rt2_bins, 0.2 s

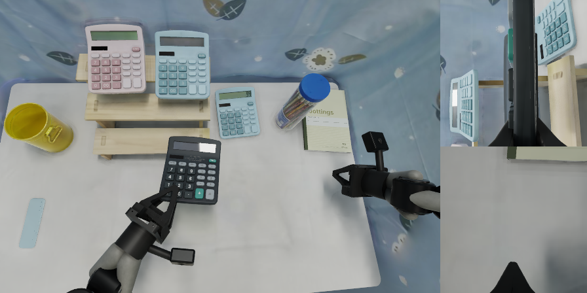R 404 -308 92, 36 25 -90, -1 -96 -27, 0. L 377 92 160, 77 -58 -25, -28 4 -96, 11. Camera 328 37 649, 28 -9 -96, -7 -99 8

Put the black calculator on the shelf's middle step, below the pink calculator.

0 128 128 128 128 128 128 255 133 144 129 127 123 135 255
